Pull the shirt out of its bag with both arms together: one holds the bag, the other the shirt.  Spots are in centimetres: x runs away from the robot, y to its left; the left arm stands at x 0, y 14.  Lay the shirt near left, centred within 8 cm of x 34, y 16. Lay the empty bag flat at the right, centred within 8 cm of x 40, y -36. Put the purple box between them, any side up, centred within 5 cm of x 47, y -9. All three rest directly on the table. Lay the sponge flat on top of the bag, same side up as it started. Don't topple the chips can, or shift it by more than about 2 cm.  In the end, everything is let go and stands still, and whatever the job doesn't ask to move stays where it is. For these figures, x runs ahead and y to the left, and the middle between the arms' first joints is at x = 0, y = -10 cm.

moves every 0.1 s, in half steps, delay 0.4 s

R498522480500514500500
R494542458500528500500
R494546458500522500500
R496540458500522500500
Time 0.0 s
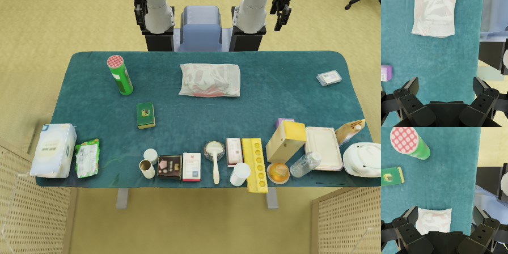C563 R455664445501600501502499600085e455578559 L578662442498600499498501600085e580579561

R498536458500528500500
R496536460500522502500
R496542458500522500500
R496540456500528500500
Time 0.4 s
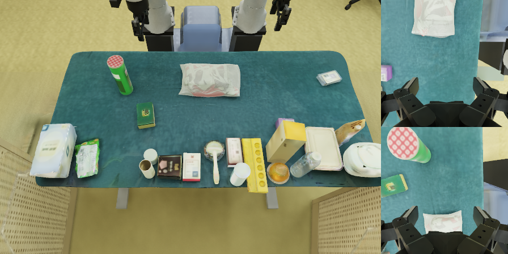C563 R454672438501600501518499598085e456574551 L578662442498600499498501600085e580579561

R496538462502522500500
R496542456500524502500
R494540454498530502500
R496536462500522500500
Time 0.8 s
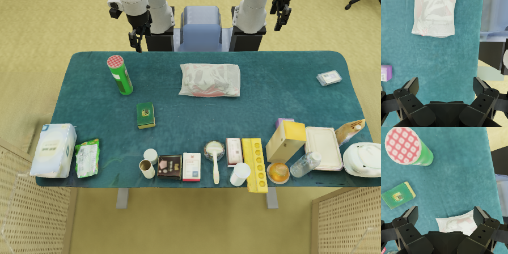C563 R453680429501600501537499593085e457572539 L578662442498600499498501600085e580579561

R494542460502522500500
R494540454500528502500
R496538462500522502500
R496542460500522500500
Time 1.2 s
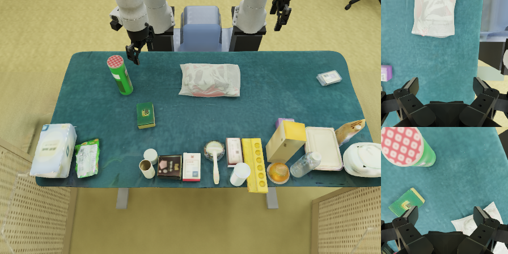C563 R452690421501600501553499585085e456571525 L578662442498600499498501600085e580579561

R492540456500528500500
R494536460500522502500
R496542458500522502500
R496540456500528502500
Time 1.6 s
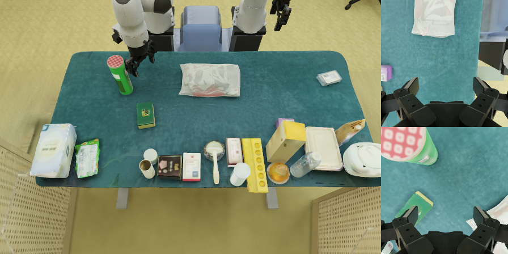C563 R451698412501600500570499571085e454572510 L578662442498600499498501600085e580579561

R494538460500522500500
R492544458500522500500
R492542456500528500500
R496538462500522502500
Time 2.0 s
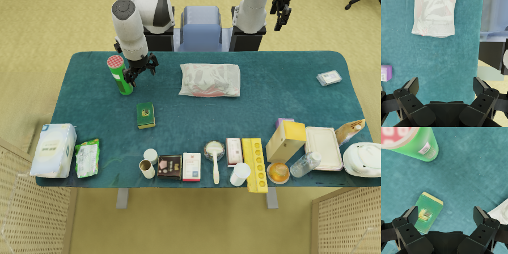C563 R450706404500600500581499558085e453575500 L578662442498600499498501600085e580579561

R496540460500522502500
R494534462500526502500
R492538460500522500500
R496524476500510500500
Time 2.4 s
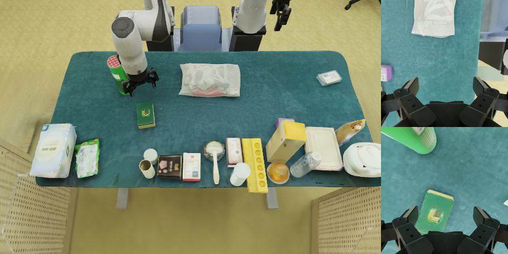C563 R449716395501600500591499541085e451581487 L578662442498600499498501600085e580579561

R498516484500508500500
R500512484500512502500
R498520480502512502500
R498520484502508500500
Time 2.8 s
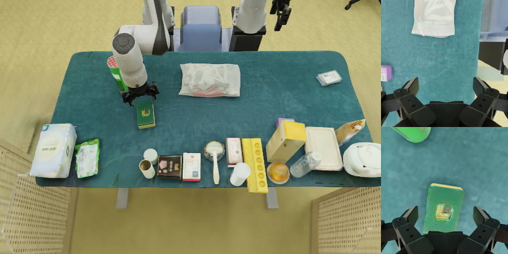C563 R448722389501600500596499529085e450585479 L578662442498600499498501600085e580579561

R496512486500508500500
R496510490500508500500
R498512490500506500500
R500514488500506500500
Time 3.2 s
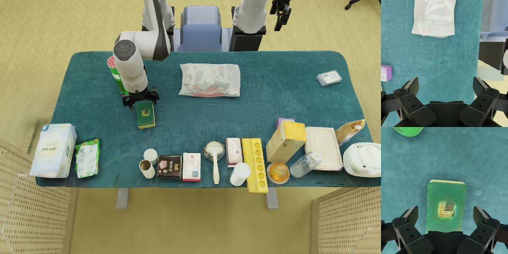C563 R448725386500600500598500522085e450588476 L578662442498600499498501600085e580579561

R500512488500506500500
R500506492
R500502496
hold
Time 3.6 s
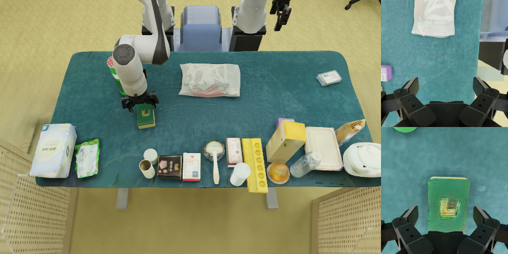C563 R448727384500600500599500517085e450590474 L578662442498600499498501600085e580579561

hold
hold
R504516502
R506526504
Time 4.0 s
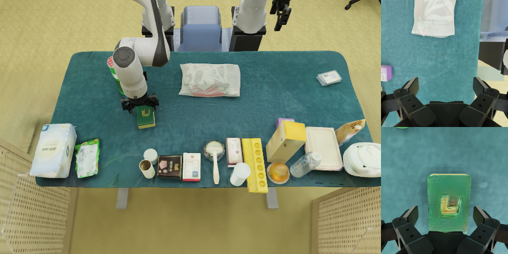C563 R448727383500600500599500516085e450591472 L578662442498600499498501600085e580579561

R508530502
R504516500
R500510500
R498512500
R498518500
R500516498
